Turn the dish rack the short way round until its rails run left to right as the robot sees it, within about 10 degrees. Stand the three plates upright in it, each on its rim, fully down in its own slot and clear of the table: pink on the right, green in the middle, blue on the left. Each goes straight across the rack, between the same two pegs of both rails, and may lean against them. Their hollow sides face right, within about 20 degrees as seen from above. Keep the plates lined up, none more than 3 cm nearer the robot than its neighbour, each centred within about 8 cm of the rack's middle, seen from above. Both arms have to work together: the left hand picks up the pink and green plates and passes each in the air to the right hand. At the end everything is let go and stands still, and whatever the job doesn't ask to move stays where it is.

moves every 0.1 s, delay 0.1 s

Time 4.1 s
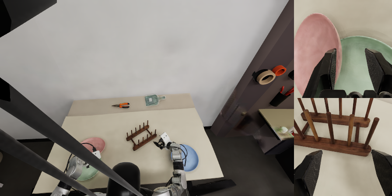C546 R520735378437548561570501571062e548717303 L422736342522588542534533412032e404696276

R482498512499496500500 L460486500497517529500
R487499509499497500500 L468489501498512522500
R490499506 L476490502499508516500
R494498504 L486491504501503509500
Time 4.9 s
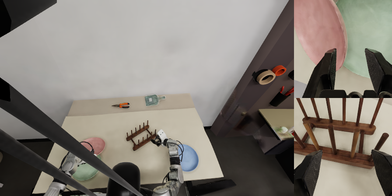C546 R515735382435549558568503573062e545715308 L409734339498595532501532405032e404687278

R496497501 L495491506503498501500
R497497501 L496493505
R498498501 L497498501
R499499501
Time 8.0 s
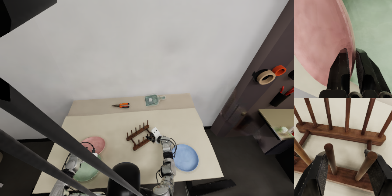C546 R505740389435548559567501574044e536713315 L406744346498594533503533406006e405696283

R512499480499516500490 L500481501
R514499477498518500490 L500477503
R514499477498519500490 L501475503
R513499477499519501490 L501475503
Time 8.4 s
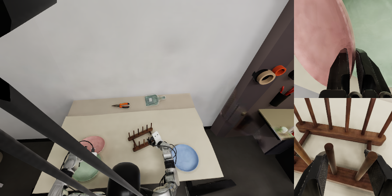C546 R509740383446548569579501561043e540721304 L406740345497595531502531405006e405694283

R514499477499519501490 L501475503
R514499477499519501490 L500476502
R514499477499519500490 L500476502
R512499479500517500490 L500479502
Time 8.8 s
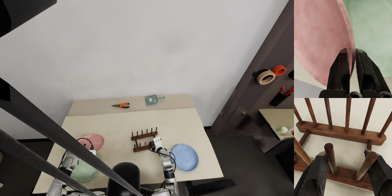C546 R513740376463549579591501542043e539728295 L406733345497595531501531405006e404691283

R511499481500515500490 L500482503
R508499489500509500490 L499489501
R505499495500504500490 L499492502
R503500498 L499495502
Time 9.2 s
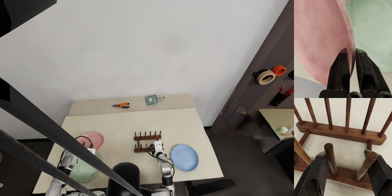C546 R516740371474549583596502528043e535731289 L407728345498595532501532405006e404689284

R502500499 L499496502
R502500499 L499496502
L499497501
L499497501
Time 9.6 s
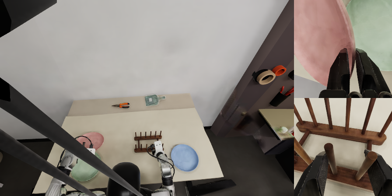C546 R516740371475549583596502528043e535731289 L407728345498595532501532405006e404689284

L499497501
hold
hold
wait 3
R500500500500500500515 L508500500501502500495
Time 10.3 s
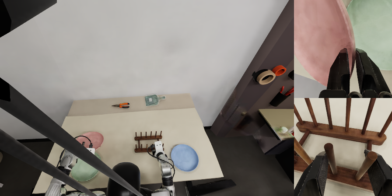C546 R517740371475549584596502527043e535731288 L407727346498594533502533406006e404689284

R500500500500500500515 L515499500501505499495
R501496494499500500511 L529498501503510499495
R502492488 L538497501504513498495
R504484479 L545497502504515497495
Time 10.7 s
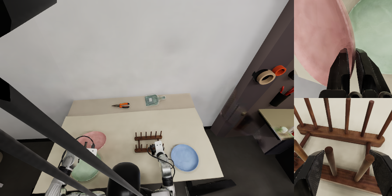C546 R517737370476548585596501527057e536731288 L414726346501594535494535407006e405690284

R504478473499499499500 L545496502504515497495
R504478474501494493500 L544498501503515498495
R503481478503489487500 L543501499503514500495
R500486483505483481481 L544502501503514500495
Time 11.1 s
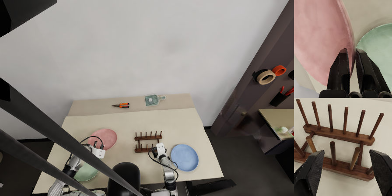C546 R520730363476547585595494530057e540729285 L428724348511591540481542411006e405692287

R497488487507480478481 L543502501503514500495
R496488489509478476489 L543502502502515499495e508506520
R498488491510479475500 L543502501502515500495e510504521
R499487491510479475500 L544503502502515499495
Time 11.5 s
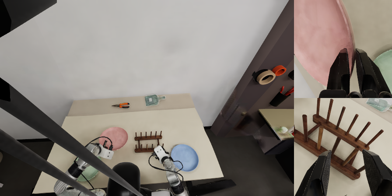C546 R519726357468547582580467550039e552722281 L443722351520588543467547418006e408696294

R500487492510479475500 L546504501502515499495
R501486492510479475500 L544502504503515500495
R503487492510480474500 L544501504504515500495
R505486493511481474500 L545501505504515500495
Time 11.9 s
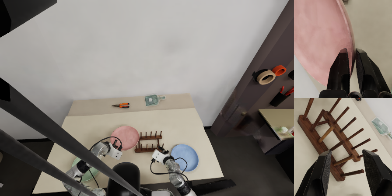C546 R517722352459547578549440563038e560712277 L459722353530586542455552427006e413698303

R506486493511481474500 L545500505504515500495
R507485494512480474500e510472493 L546499507505515500495e524497524
R507485494512480473500e509473495 L546499507505515500495e525495522
R507484495511481474500 L545500506504514500495
